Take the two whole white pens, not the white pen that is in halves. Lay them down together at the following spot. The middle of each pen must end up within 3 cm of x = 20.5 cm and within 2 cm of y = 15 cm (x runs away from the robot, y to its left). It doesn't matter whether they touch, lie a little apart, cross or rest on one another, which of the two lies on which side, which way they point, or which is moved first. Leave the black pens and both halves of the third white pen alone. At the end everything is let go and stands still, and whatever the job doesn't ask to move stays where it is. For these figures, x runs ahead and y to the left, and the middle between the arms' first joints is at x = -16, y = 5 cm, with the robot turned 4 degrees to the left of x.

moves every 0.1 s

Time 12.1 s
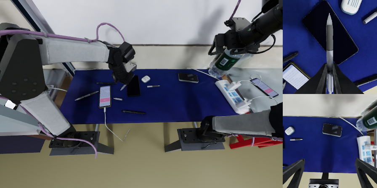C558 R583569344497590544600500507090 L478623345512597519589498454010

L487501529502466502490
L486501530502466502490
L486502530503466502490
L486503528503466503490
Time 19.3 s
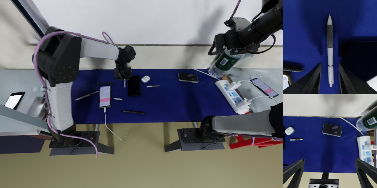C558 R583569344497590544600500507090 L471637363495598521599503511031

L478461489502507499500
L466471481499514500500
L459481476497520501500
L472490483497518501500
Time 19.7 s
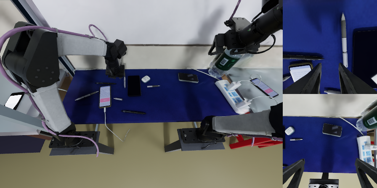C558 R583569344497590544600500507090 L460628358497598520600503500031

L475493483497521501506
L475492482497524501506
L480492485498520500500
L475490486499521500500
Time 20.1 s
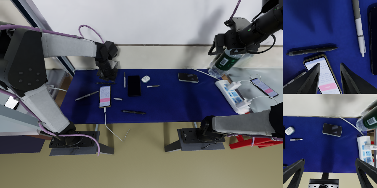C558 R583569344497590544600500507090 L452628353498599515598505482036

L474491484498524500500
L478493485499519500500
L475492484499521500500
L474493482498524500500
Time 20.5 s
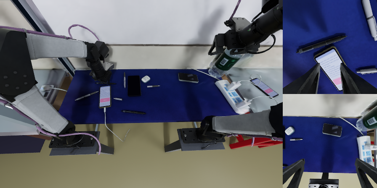C558 R583569344497590544600500507090 L443627348500599513593505464036

L479494484498520500500
L476495483498521500500
L474495481497524500500
L479496483497520500500
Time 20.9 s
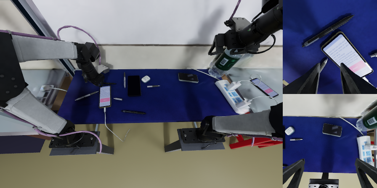C558 R583569344497590544600500507090 L434627343500600509585505447036

L475495482497521500500
L474497479497525500500
L480497480497520500500
L475497479497522500500
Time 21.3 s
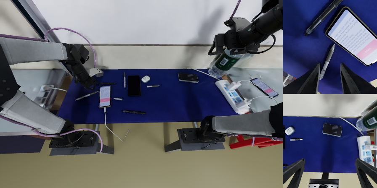C558 R583569344497590544600500507090 L425626338500600505574503433036

L474498479497525500500
L480498482497521500500
L478498481497520500500
L480498482497521500500
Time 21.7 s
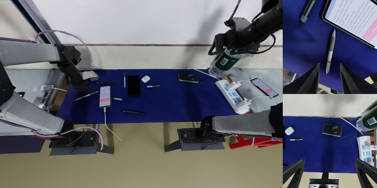C558 R583569344497590544600500507090 L418627334500600502562501422036

L479499481497521500500
L485499485498515500500
L489500487499511500500
L491501488499507500500
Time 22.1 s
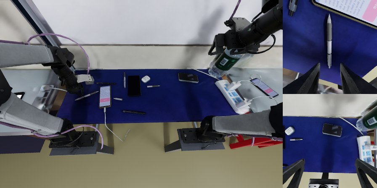C558 R583569344497590544600500507090 L412627330500600499549499413036

L489501489500504500500
L490500491
L492500493
L493500494
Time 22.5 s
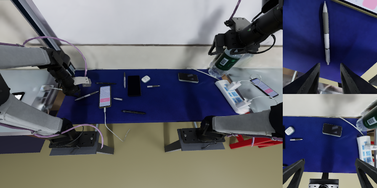C558 R583569344497590544600500507090 L409628327500600497547498412036

L493500495
L492500495
L494499497
L496498498
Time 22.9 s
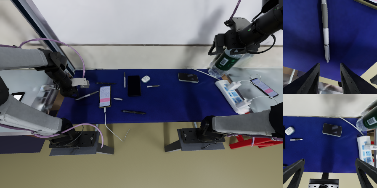C558 R583569344497590544600500507090 L406629326500600497547498412036

L499498499
L500498499
L500498499
L500498499
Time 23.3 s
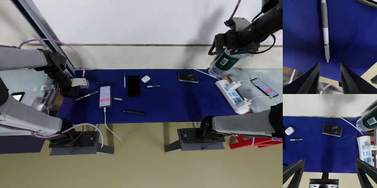C558 R583569344497590544600500507090 L406629326500600498546498411036

L500498500
hold
hold
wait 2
L496507502500499500500
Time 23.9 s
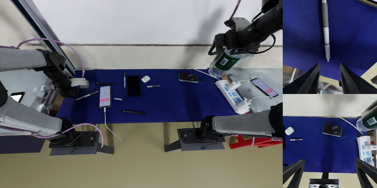C558 R583569344497590544600500507090 L406629326499600499547499412036

L492514504500497500500
L492514503
L496517502
L499518502
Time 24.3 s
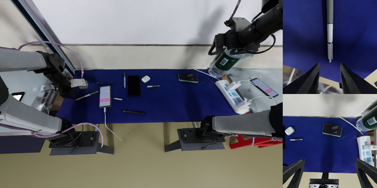C558 R583569344497590544600500507090 L404632326499600500549501413036

L500519501
L500519501
L500515501
L500513502
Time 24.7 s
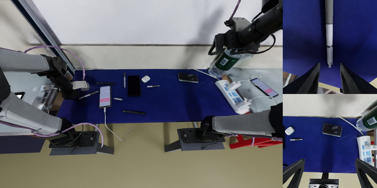C558 R583569344497590544600500507090 L404636326499600500549501413036

L500513502
L500513501
L501514499
L501514499
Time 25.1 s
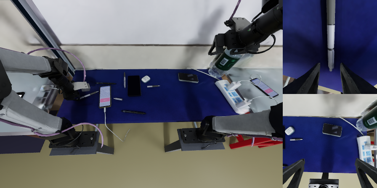C558 R583569344497590544600500507090 L404638327499600501549501413036

L501512499
L500509500
L500506500
L501505499
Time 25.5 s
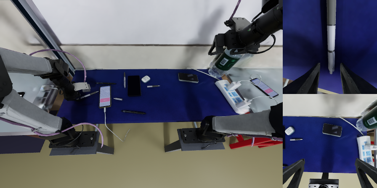C558 R583569344497590544600500507090 L404639327499600501549501413036

L501505499
L501505498
L501504498
L500502500
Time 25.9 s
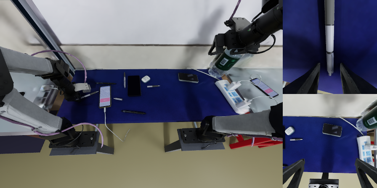C558 R583569344497590544600500507090 L404641326499600499549500413036

hold
hold
hold
hold
hold
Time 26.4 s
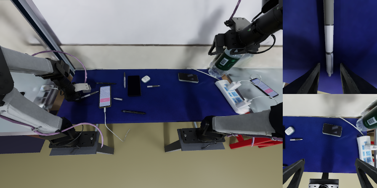C558 R583569344497590544600500507090 L404641326499600499549499413036

L500499501500500500477
L500499501500500500477
L500499501500500500487
hold
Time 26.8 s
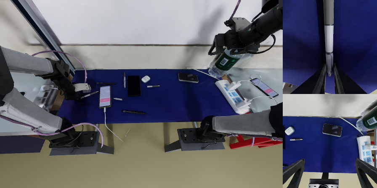C558 R583569344497590544600500507090 L404641326499600499549499413014

hold
hold
L500500500500500500486
L500500499500500500486
L500500499500500500490
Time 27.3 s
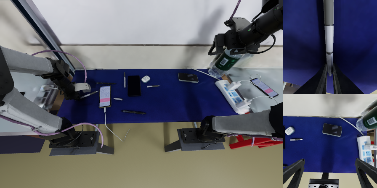C558 R583569344497590544600500507090 L404641326499600499549499413010

L500500499500500500490
L501500499500500500490
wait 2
L500496499
L500491499
L500482499
L500474501
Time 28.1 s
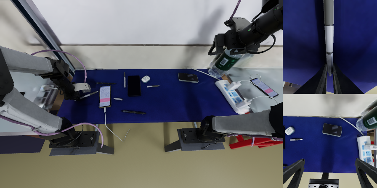C558 R583569344497590544600500507090 L404639326500600498549498413010

L508463505
L517458505
L528463505500491499490
L535471503498482499490
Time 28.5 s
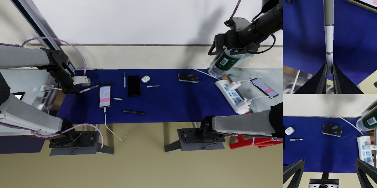C558 R583569344497590544600500507090 L408628330499600501549501413010

L538479502498474499490
L539483504498470499490
L540486506499467499490
L540488509500466500490
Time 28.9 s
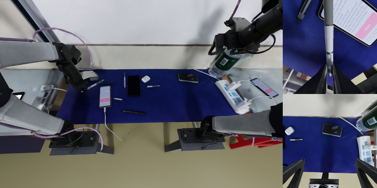C558 R583569344497590544600500507090 L421623332499600500567500426010

L540492509499465500490
L540496509499465499490
L539497509499465500490
L540498510500465500490
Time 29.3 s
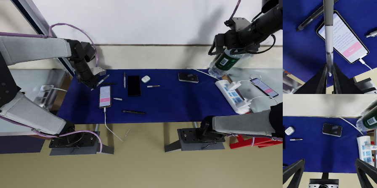C558 R583569344497590544600500507090 L434622335499600499585500447010

L540499511500466500490
L540500512500466500490
L540501512500466500490
L540502512500466500490
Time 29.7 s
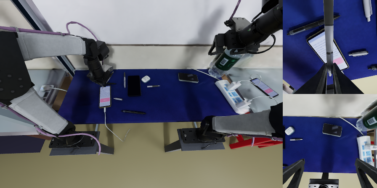C558 R583569344497590544600500507090 L447622339499600499596500473010

L540504511500466500490
L539506511500466500490
L537508510500471501490
L532509509500477501490
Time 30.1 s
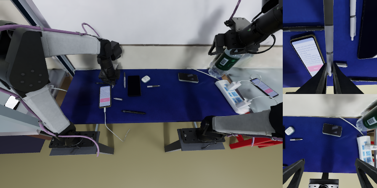C558 R583569344497590544600500507090 L460625343500600498600500499010

L527508508501483501490
L520507506501487501490
L516508506501491500490
L513509506502494500490
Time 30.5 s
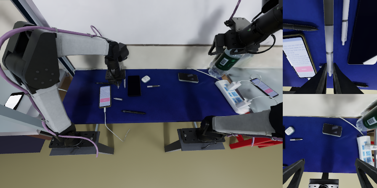C558 R583569344497590544600500507090 L465627344500600497600501509010

L511509506502496500490
L511509506502497500490
L510508506
L510508507
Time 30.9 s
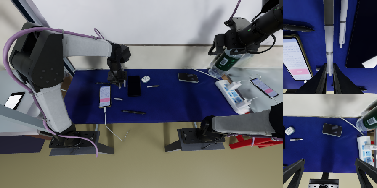C558 R583569344497590544600500507090 L467630344500600497599501511010

L510507507
L510506506
L508504505
L506502504
